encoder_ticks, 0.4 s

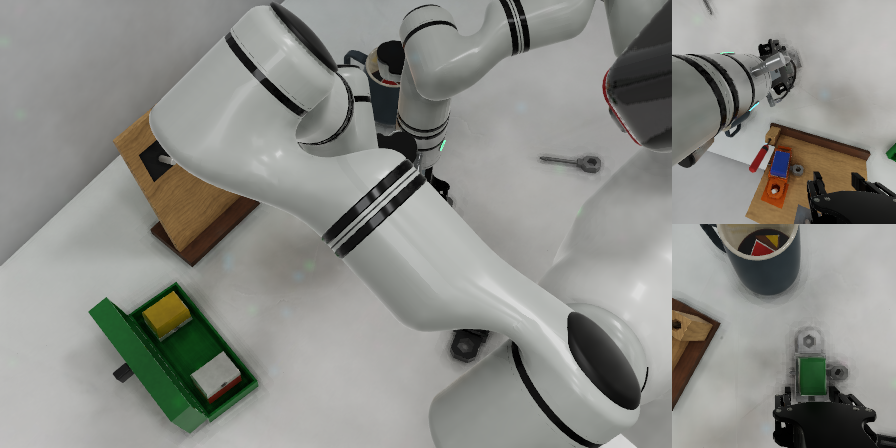R joints 56 118 58 56 42 -80 -69, 309 -65 25, -1 0 -100, -87 -50 0, 55. L joints -108 -77 15 -97 -57 29 222, 415 72 174, 51 -16 -85, -15 95 -27, 45. Camera -31 463 1079, 33 -37 -87, -75 -66 0
2689,3393,2704,2688,2525,1133,1265,55,823,1170,2220,946,1404,2380,4570,45

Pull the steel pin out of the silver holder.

2702,3384,2646,2668,2564,1174,1283,31,955,1245,2171,907,1447,2294,4500,45
